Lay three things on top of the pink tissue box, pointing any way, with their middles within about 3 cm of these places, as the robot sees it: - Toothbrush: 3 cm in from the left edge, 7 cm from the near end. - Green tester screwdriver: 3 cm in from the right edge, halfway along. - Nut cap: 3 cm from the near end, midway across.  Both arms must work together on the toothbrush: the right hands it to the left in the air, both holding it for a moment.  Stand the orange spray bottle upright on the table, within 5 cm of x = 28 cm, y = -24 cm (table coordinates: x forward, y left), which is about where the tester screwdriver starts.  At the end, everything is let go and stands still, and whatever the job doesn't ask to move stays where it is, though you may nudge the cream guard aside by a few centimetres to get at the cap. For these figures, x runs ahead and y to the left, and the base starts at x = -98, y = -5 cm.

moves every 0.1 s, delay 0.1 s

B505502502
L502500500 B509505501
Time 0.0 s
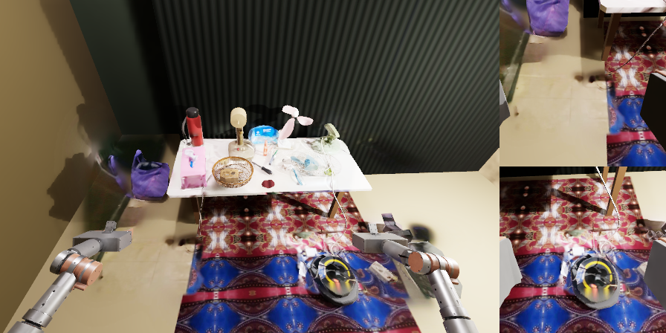C541 R615699380498568574600501501073e619652250 L385697379497566575600502502072e381652247 E500541

L502500501 B513507500
B516509500
B518509500
L502500500 B518509500
B518509500
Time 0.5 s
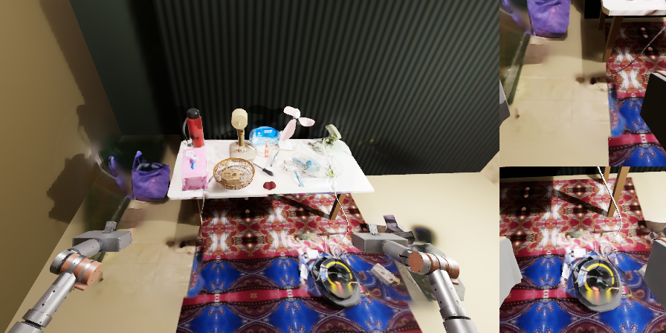C541 R615699380498568574600501501073e620652249 L384697379497566575600502502072e381652246 E500541

B518509500
B518509500
B518509500
B518509499
B517509499
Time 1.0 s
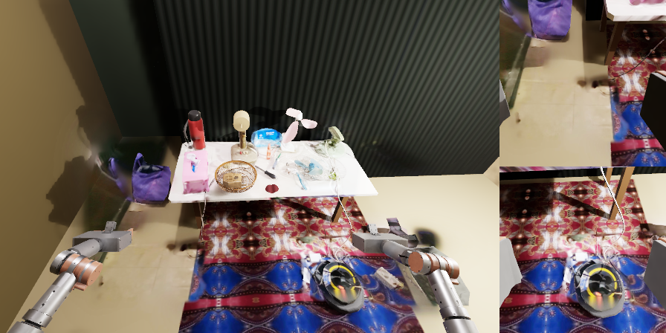C541 R615699380498568574600501501073e620652249 L385697379497566575600502502072e381652246 E500541

B517509500
B517509500
B518509500
B518509500
B518509500
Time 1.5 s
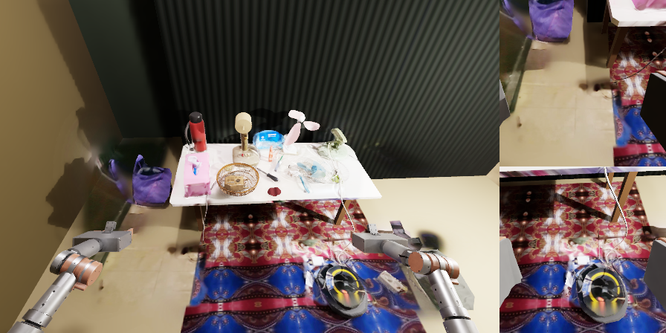C541 R615699380498568574600501501073e620652249 L385697379497566575600502502072e381652246 E500541

B518509500
B518509500
B517509499
B517509499
B517509500
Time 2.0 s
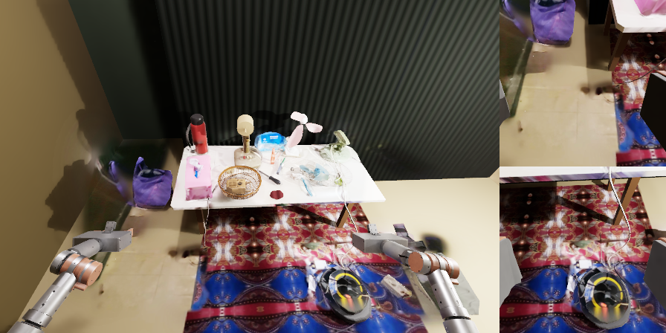C541 R615699380498568574600501501073e620652249 L385697379497566575600502502072e381652247 E500541

B518509500
B518510500
B518510500
B518510500
B518509500
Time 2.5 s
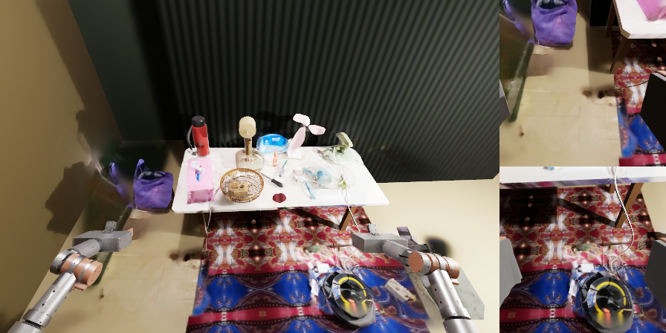C541 R615699380498568574600501501073e620652249 L385697379497566575600502502072e381652247 E500541

B518509500
B518509500
B517509500
B517509500
B517509500
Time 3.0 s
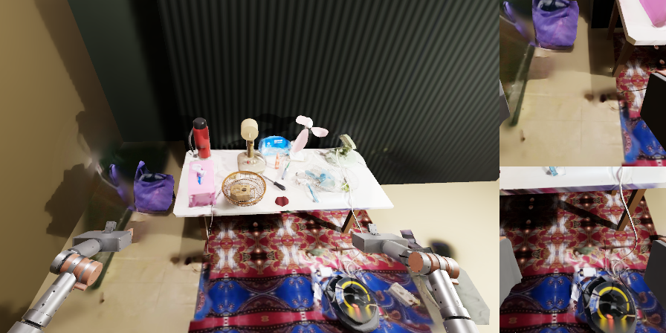C541 R615699380498568574600501501073e620652249 L385697379497566575600502502072e381652247 E500541

B518509499
B518509499
B518509500
B518509500
B517509500
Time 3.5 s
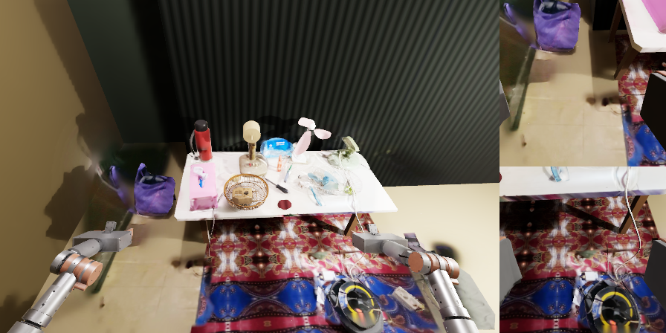C541 R615699380498568574600501501073e620652249 L385697379497566575600502502072e381652246 E500541

B517509500
B517509500
B518509500
B518509500
B518509500
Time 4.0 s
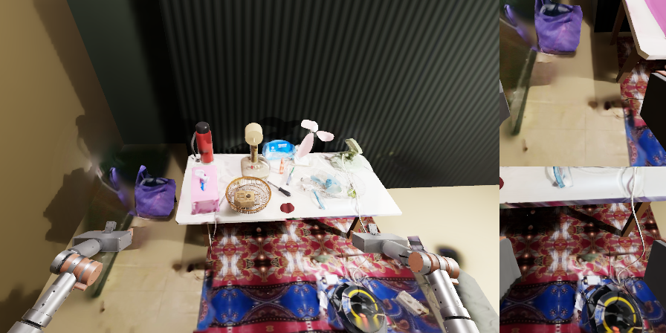C541 R615699380498568574600501501073e620652249 L385697379497566575600502502072e381652246 E500541

B518509500
B518509500
B518510499
B518510499
B518510500
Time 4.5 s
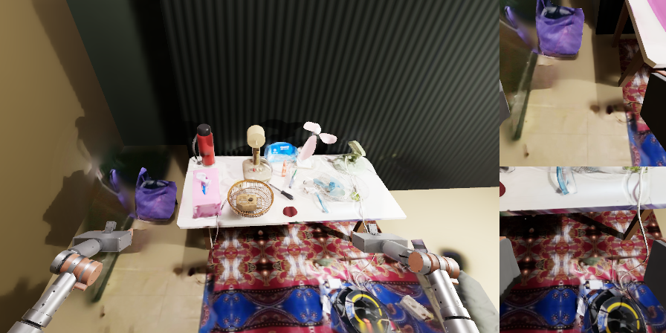C541 R615699380498568574600501501073e620652249 L385697379497566575600502502072e381652246 E500541

B518509500
B517509500
B517509500
B517509499
B518509500
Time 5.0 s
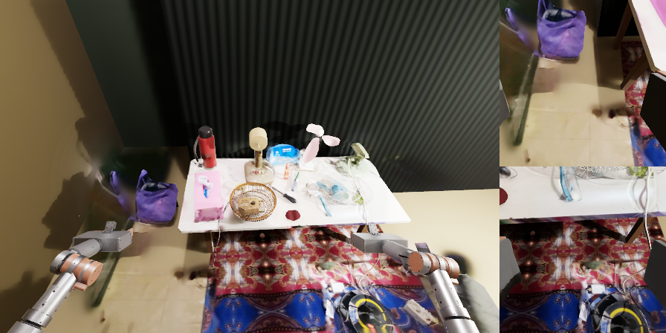C541 R615699380498568574600501501073e620652249 L385697379497566575600502502072e381652247 E500541

B518509500
B518509500
B518509500
B518509499
B517509499
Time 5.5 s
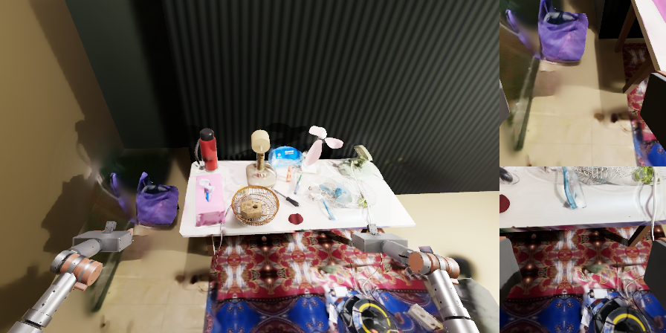C541 R615699380498568574600501501073e620652249 L385697379497566575600502502072e381652246 E500541

B517509500
B517509500
B518509500
B518509500
B518509500
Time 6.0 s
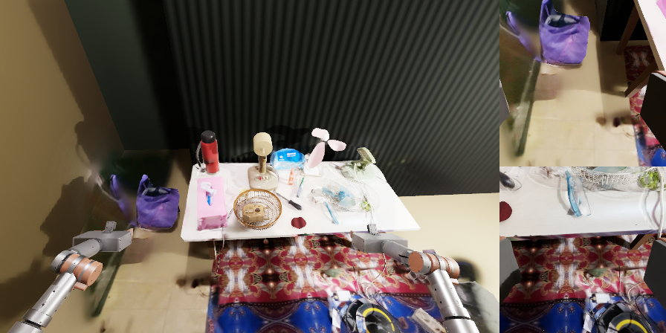C541 R615699380498568574600501501073e620652249 L385697379497566575600502502072e381652246 E500541

B518509499
B518509499
B518510500
B518510500
B517510500
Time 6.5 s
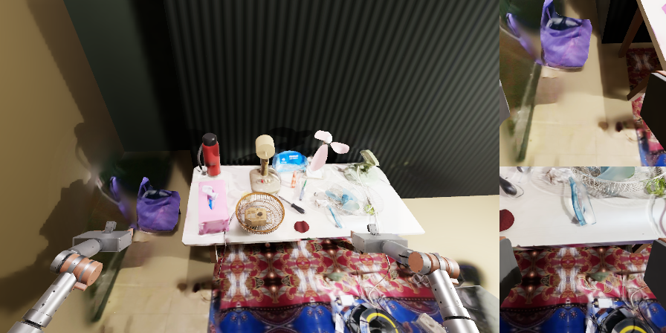C541 R615699380498568574600501501073e620652249 L385697379497566575600502502072e382652246 E500541

B517509500
B517509500
B518509500
B518509499
B518509499
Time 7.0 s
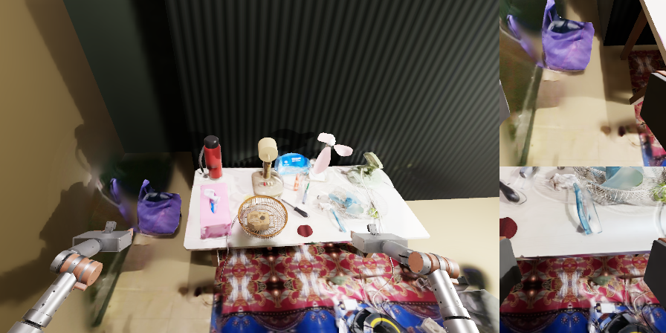C541 R615699380498568574600501501073e620652249 L385697379497566575600502502072e381652246 E500541

B518509500
B518509500
B518509500
B517509500
B517509500
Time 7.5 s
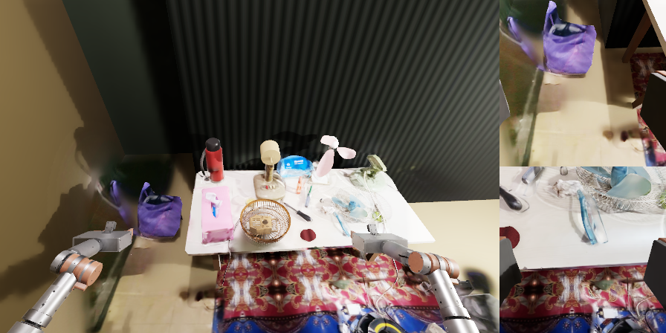C541 R615699380498568574600501501073e620652249 L385697379497566575600502502072e381652246 E500541

B517509499
B518509499
B518509500
B518509500
B518509500
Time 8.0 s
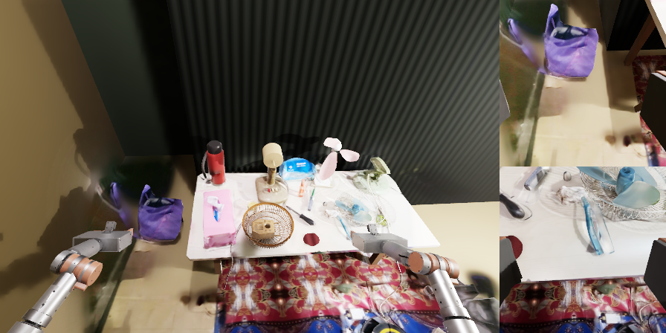C541 R615699380498568574600501501073e620652249 L385697379497566575600502502072e381652246 E500541

B518509500
B518509499
B517510499
B517510500
B517510500
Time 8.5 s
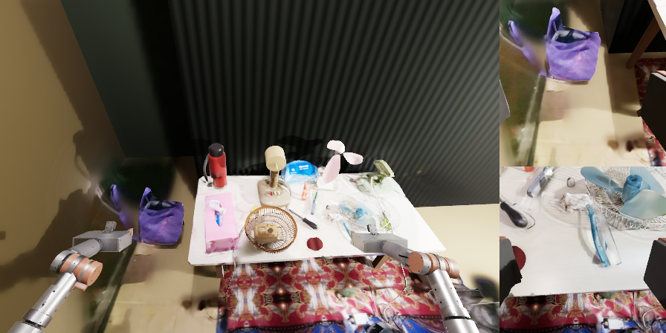C541 R615699380498568574600501501073e620652249 L385697379497566575600502502072e381652247 E500541

B518509500
B518509500
B518509500
B518509499
B518509500
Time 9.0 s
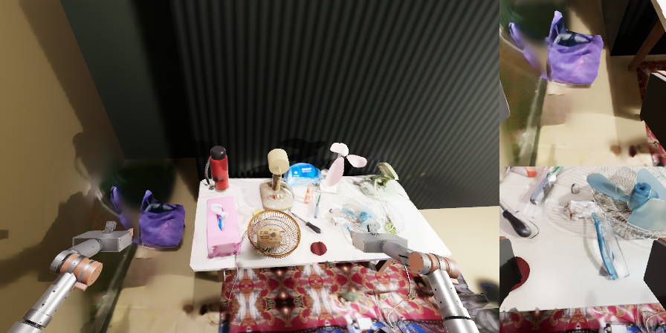C541 R615699380498568574600501501073e620652249 L385697379497566575600502502072e381652247 E500541

B518509500
B518509500
B517509500
B517509499
B517509499
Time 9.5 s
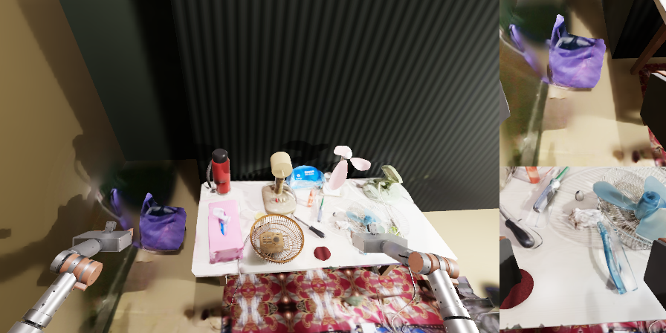C541 R615699380498568574600501501073e620652249 L385697379497566575600502502072e381652247 E500541

B517509500
B518509500
B518509500
B518509499
B518509500
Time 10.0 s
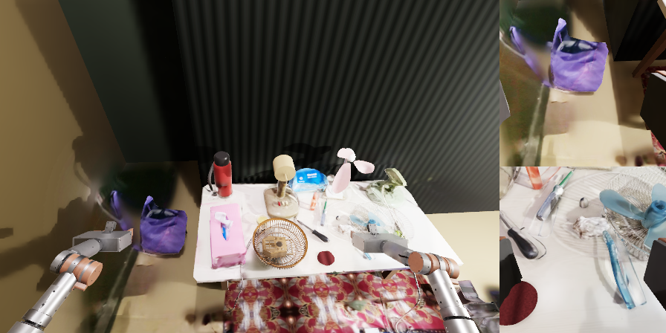C541 R615699380498568574600501501073e620652249 L385697379497566575600502502072e381652246 E500541

B518509500
B518509500
B518510500
B517510500
B517510500
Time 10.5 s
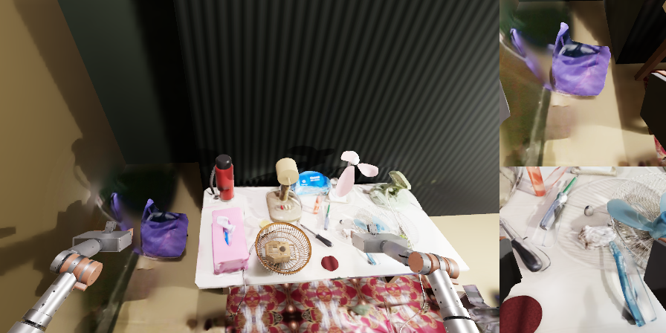C541 R615699380498568574600501501073e620652249 L385697379497566575600502502072e381652247 E500541

B517509499
B518509499
B518509500
B518509500
B518509500
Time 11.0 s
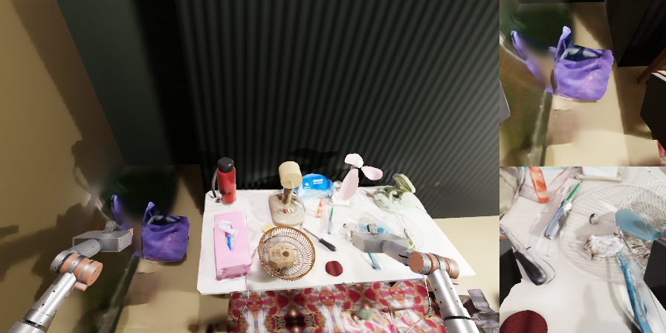C541 R615699380498568574600501501073e620652249 L385697379497566575600502502072e381652246 E500541

B518509499
B518509499
B517509500
B517509500
B517509500
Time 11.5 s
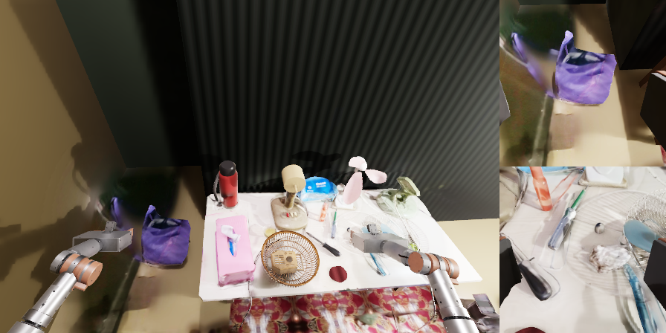C541 R615699380498568574600501501073e620652249 L385697379497566575600502502072e381652247 E500541

B518509500
B518509500
B518509500
B518509499
B518509499
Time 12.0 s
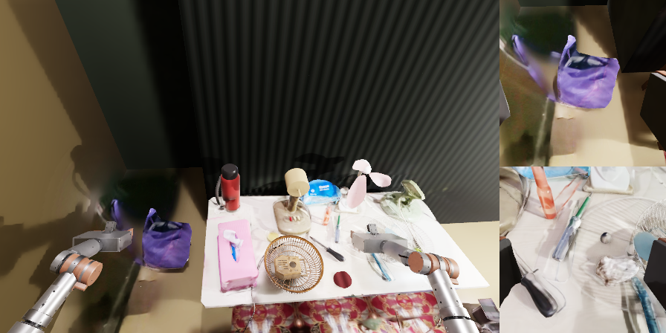C541 R615699380498568574600501501073e620652249 L385697379497566575600502502072e381652247 E500541

B518510500
B518510500
B517510500
B517509500
B517509500
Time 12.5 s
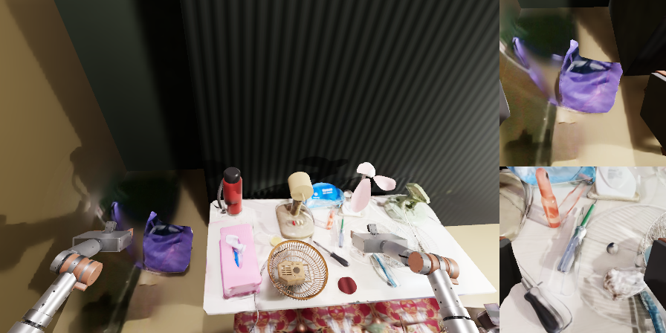C541 R615699380498568574600501501073e620652249 L385697379497566575600502502072e381652247 E500541

B518509500
B518509500
B518509499
B518509499
B518509500
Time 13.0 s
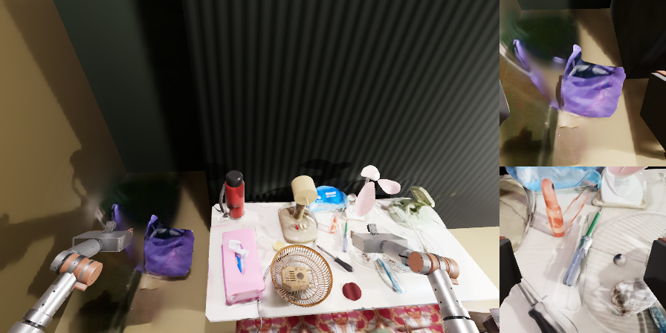C541 R615699380498568574600501501073e620652249 L385697379497566575600502502072e381652246 E500541

B518509500
B518509500
B517509500
B517509499
B517509500
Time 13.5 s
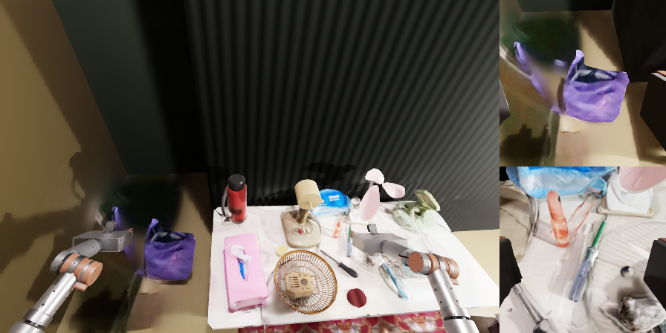C541 R615699380498568574600501501073e620652249 L385697379497566575600502502072e382652246 E500541

B513507500
B509505500
B505503500
hold
hold
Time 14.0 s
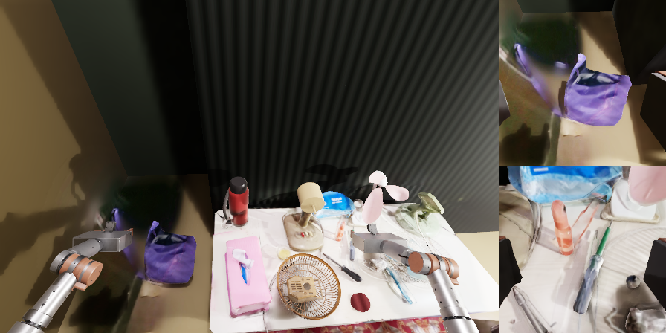C541 R615699380498568574600501501073e619652249 L385697379497566575600502502072e381652246 E500541

hold
hold
R501505499495503501466
R501509498491506501466
R501513498484510502485
R501519496478514504500
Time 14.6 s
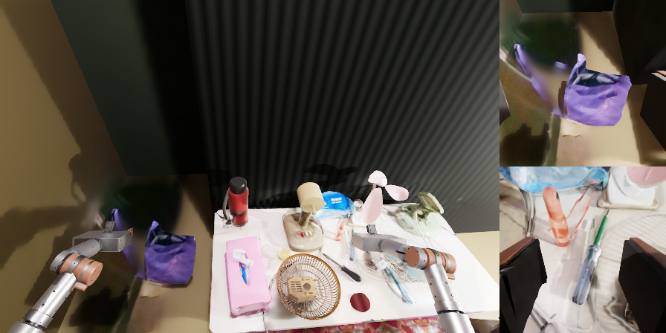C541 R616704377504579562600502492041e613652257 L385697379497566575600502502072e381652246 E500541

R500518500477516505500
R500519501476516504500
R500524507481512503500
R500530511486509503500
R500528511493505501500
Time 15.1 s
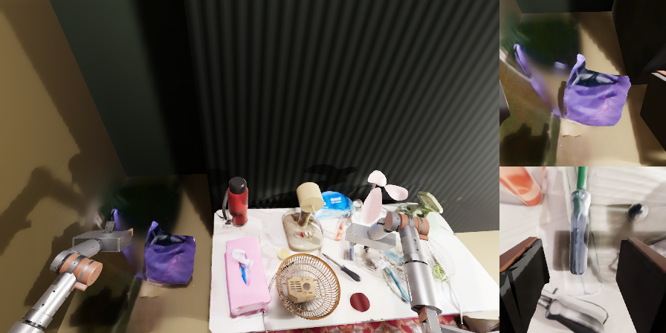C541 R615718376509597524594500467040e602647280 L385697379497566575600502502072e381652247 E500541

R499522514
R499512508
R500502502
hold
hold
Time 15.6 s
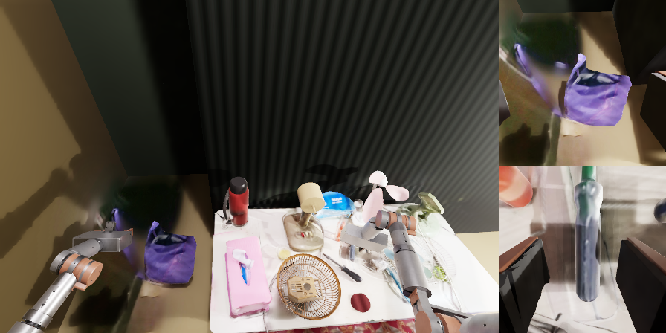C541 R616724380509597524594500465040e602644287 L385697379497566575600502502072e381652246 E500541

hold
R503506503
R505513506500501501500
R505517505
R504518504
R503514502
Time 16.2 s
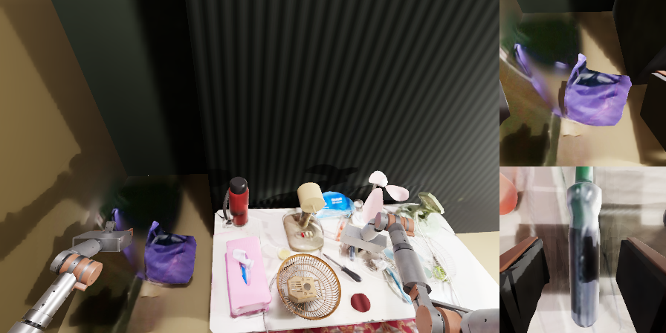C541 R617730382509597524593500464040e603643290 L385697379497566575600502502072e381652246 E500541

R501508501
R500503501
hold
hold
hold
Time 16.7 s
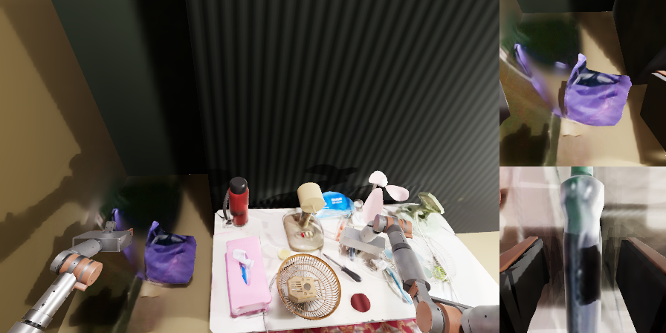C541 R617732382509597524593500464040e603642291 L385697379497566575600502502072e381652246 E500541

R500502500
R500503499500501499500
hold
R500501500
R500502501
R500502501
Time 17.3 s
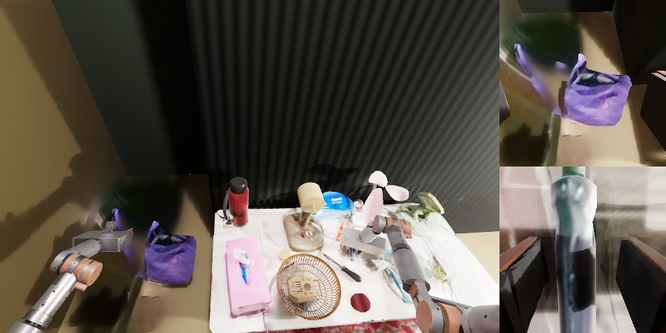C541 R618733382510597524593499464040e603642291 L385697379497566575600502502072e381652247 E500541

R500502500
R500503500
R500503500
R500502500
R500500500
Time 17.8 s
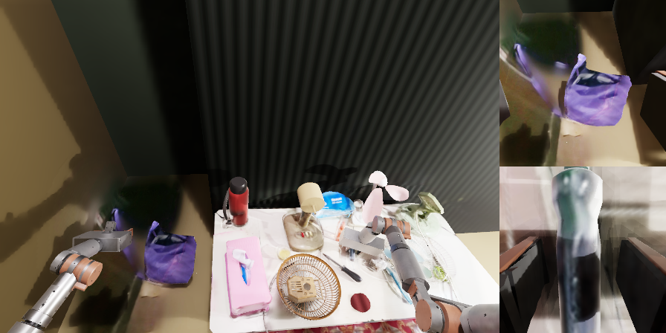C541 R618734383510597524593500463040e603642292 L385697379497566575600502502072e381652246 E500541

hold
hold
hold
R500500500500500500472
R500500500500500500472
R500500500500500500489
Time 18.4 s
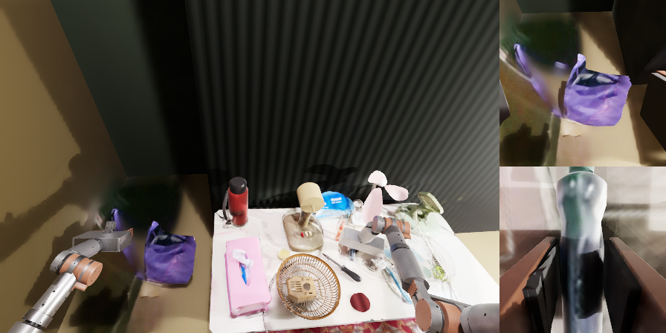C541 R618734383510597524593500463022e603642292 L385697379497566575600502502072e381652246 E500541

R500500500500500500490
R500491500500500500490
R499482499
R496472493
R492465486
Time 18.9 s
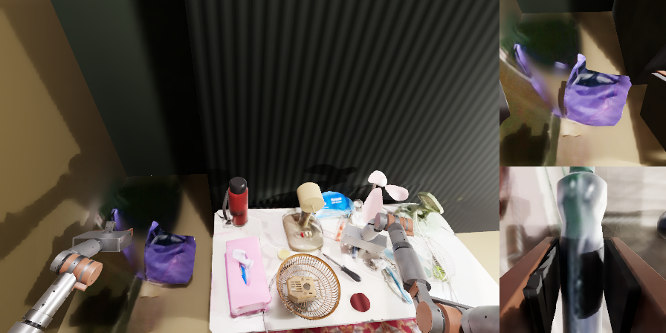C541 R618726382510597524593499463022e603643289 L385697379497566575600502502072e381652247 E500541

R493472486
R494481489
R497491494
R499498499
hold
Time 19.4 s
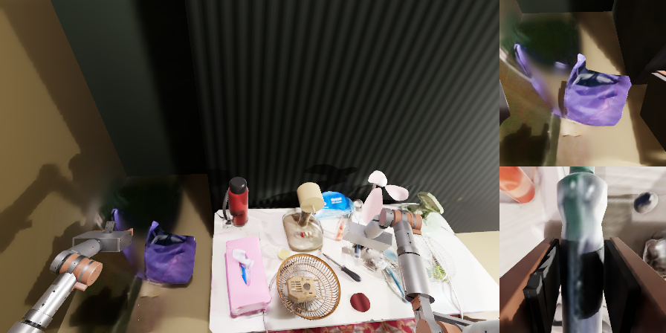C541 R616717377510597524593499464022e600646282 L385697379497566575600502502072e381652246 E500541

hold
R495493493
R490486486
R479476476
R470469469
R458471469500496501490
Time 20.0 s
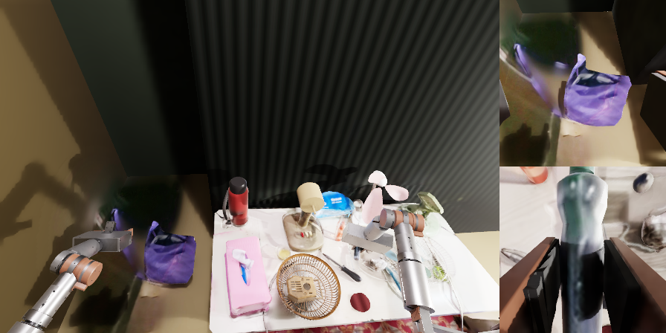C541 R608707368510597524593499464022e596648276 L385697379497566575600502502072e381652247 E500541

R451475471500492501490
R445483477500489500490
R441489482500487500490
R438492484500487500490
R438494486500487500490e490498492
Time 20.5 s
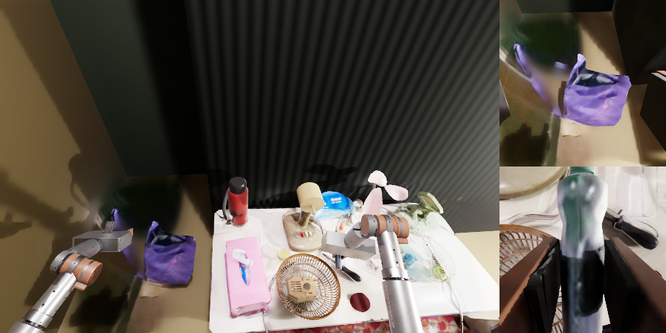C541 R579699356505597525598499482022e585648265 L385697379497566575600502502072e381652246 E500541

R437494487500487501490e494498497
R439494488500487500490
R439494488500487500490
R437494487500487501490e490495505
R437497488500488501490e494495511
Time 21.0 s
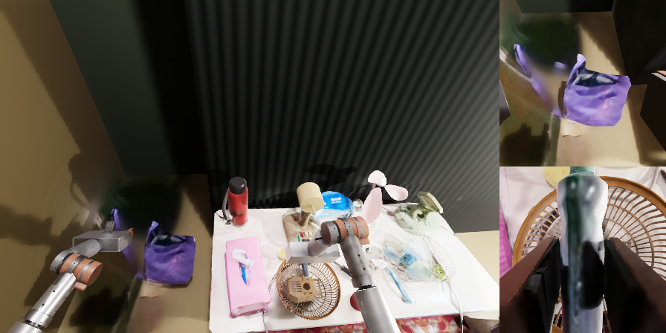C541 R545696349498597525600501506022e577646264 L385697379497566575600502502072e381652246 E500541

R438500492501487500490
R439505495500493500490
R440508495
R454507497e489489520
R468506499e502494523
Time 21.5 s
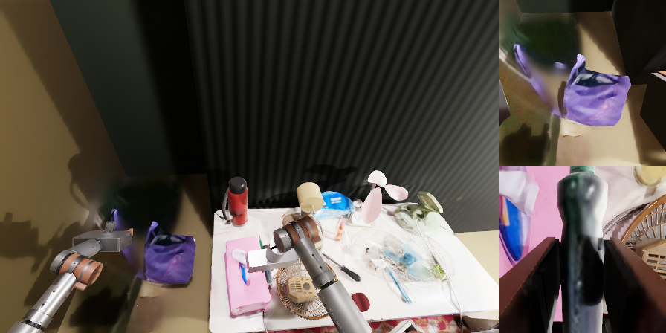C541 R515699344494597524599502517022e569641268 L384697379497566575600502502072e381652246 E500541

R488503503
R497500501
hold
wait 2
R503509502501500499490
R505518503501501499490
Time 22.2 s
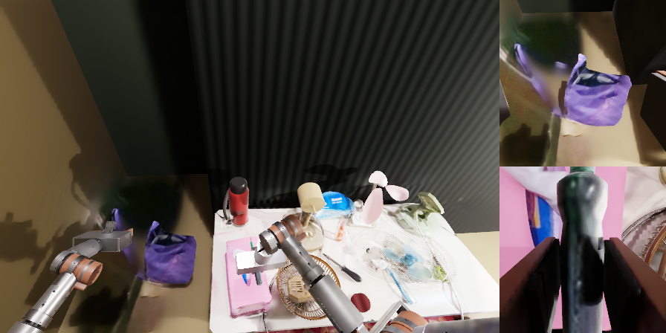C541 R512700346495597525599500517022e570640274 L384697379497566575600502502072e381652246 E500541

R505522502
R504522501e515502512
R502515500e516502514
R503508503
R500504501500500500514
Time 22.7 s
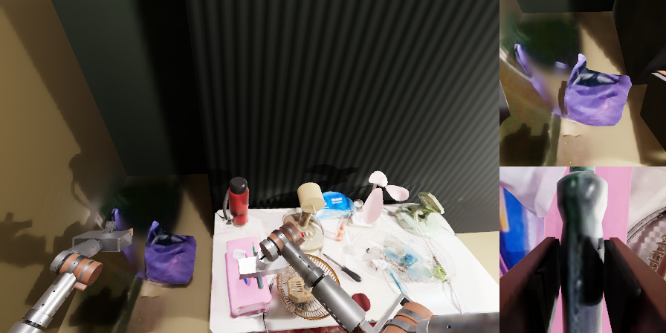C541 R515710346497597525599499516022e574640276 L384697379497566575600502502072e381652246 E500541

R500501500500500500511
Re507500507
Re507500507
R501500502
hold
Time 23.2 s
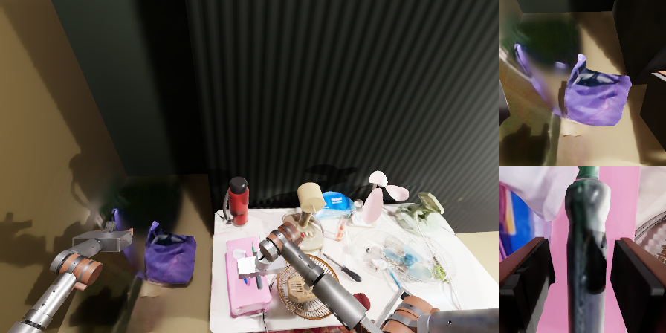C541 R514710347496597526599500516033e575640278 L385697379497566575600502502072e381652246 E500541

hold
hold
R501488500
R503477500
R518469503
R534465505500499500500
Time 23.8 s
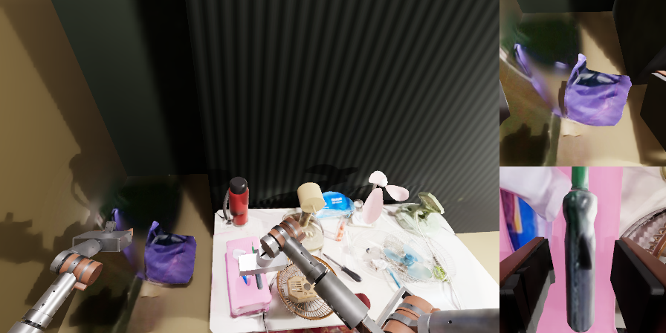C541 R517701346496597525599500516033e580641279 L385697379497566575600502502072e381652247 E500541

R552480509500498500500e545509510
R562496511500497500500e555510507
R568503511500497498500
R567503510499498499500
R567503510499498499500
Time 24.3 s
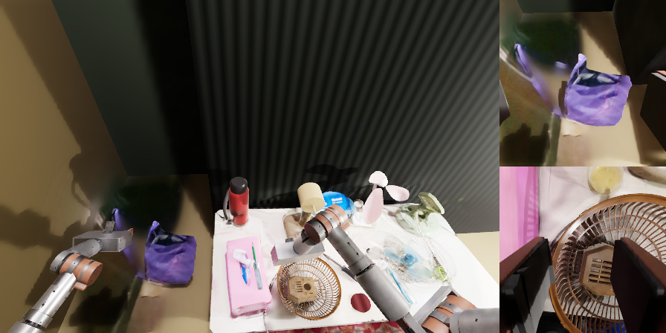C541 R547696352495597524598500521033e603645281 L385697379497566575600502502072e381652246 E500541

R568503510499497499500
R567503509
R567502510500498499500
R567502509499497499500
R567502509499497499500
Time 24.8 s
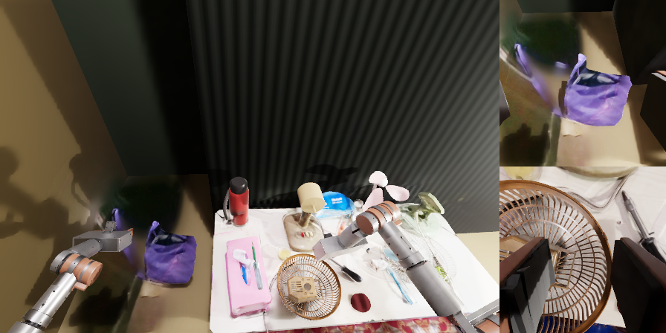C541 R582697357494597522596500527033e628643280 L385697379497566575600502502072e381652247 E500541

R567504511499498500500e539491493
R567507512499498500500e535490493
R564512515499498499500
R562515518499498499500
R558521522499497500500
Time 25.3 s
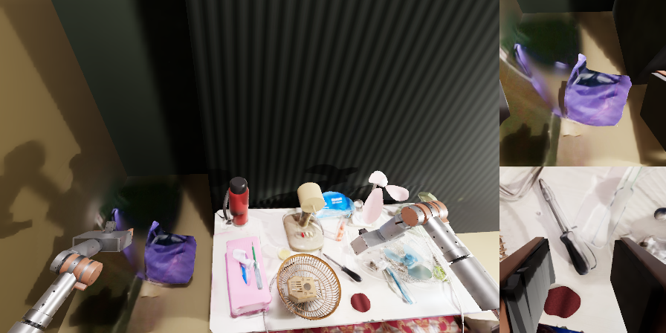C541 R615702366493598521595500532033e645638280 L385697379497566575600502502072e381652247 E500541

R555526525499497499500
R544533528
R534539530499499500500
R518533523
R503524516
